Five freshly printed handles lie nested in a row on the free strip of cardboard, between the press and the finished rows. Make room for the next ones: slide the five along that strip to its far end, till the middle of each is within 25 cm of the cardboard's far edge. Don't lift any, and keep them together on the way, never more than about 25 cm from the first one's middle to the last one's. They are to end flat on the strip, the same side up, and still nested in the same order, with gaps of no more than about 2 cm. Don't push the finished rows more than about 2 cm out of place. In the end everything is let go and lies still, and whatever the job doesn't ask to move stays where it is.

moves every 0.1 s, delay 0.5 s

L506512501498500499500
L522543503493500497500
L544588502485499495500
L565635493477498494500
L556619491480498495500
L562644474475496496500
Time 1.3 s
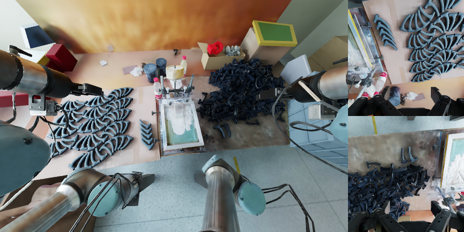C562 R599587317499589545400500499087 L417585318499588547400498502087

L544607475481497497500
L545627458477495499500
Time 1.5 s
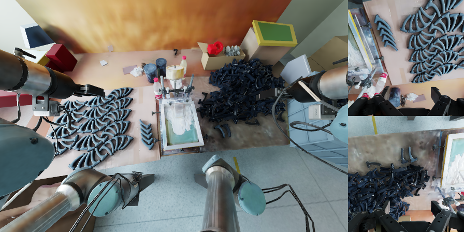C562 R599587317499589545400500499087 L420590318500590545400499502087

L532595464483496500500
L530608449480495501500
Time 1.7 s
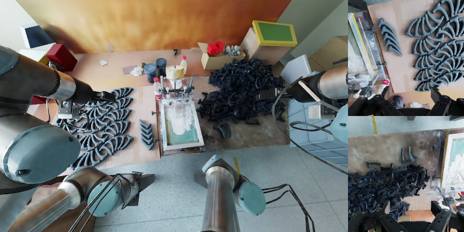C562 R599587317499589545400500499087 L428607318502593536400502501087

L523606442480495503500
L517592445482495503500
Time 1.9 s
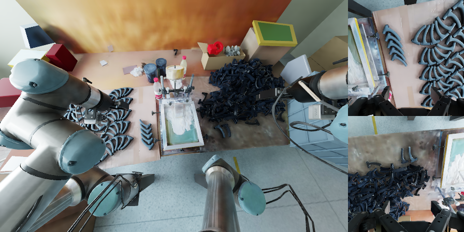C562 R599587317499589545400500499087 L435622315503596527400504499087

L510567458487497503500
L505541472492498502500
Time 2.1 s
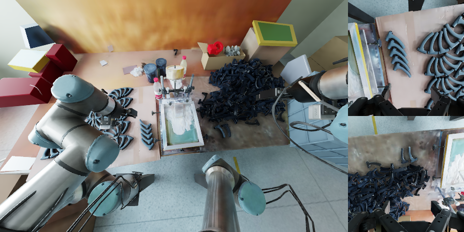C562 R599587317499589545400500499087 L438632312504598521400504498087

L502522485496499501500
L501511492
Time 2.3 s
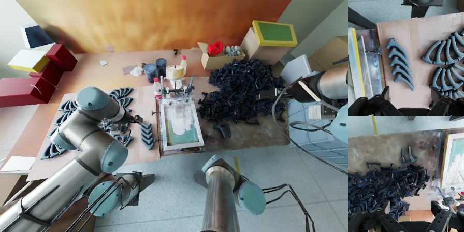C562 R599587317499589545400500499087 L443648305503599511400503495087

L501505497
L501502498
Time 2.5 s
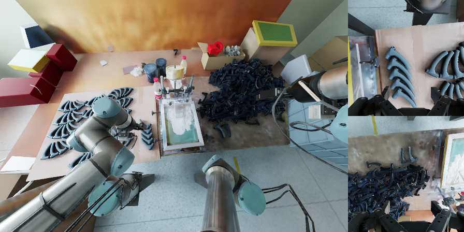C562 R599587317499589545400500499087 L445659299501600504400501493087

hold
hold
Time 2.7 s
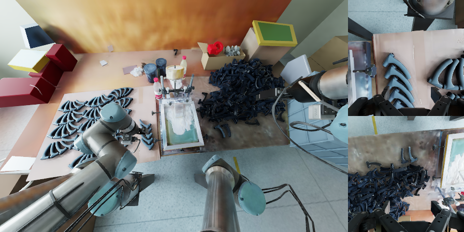C562 R599587317499589545400500499087 L445663296500600501400500492087

hold
hold
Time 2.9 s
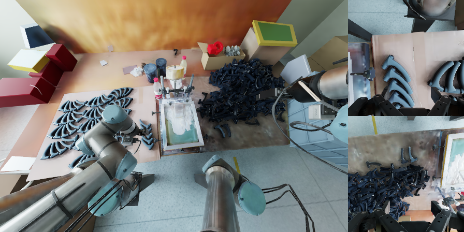C562 R599587317499589545400500499087 L445664295500600500400500492087

hold
L503502497496494498478
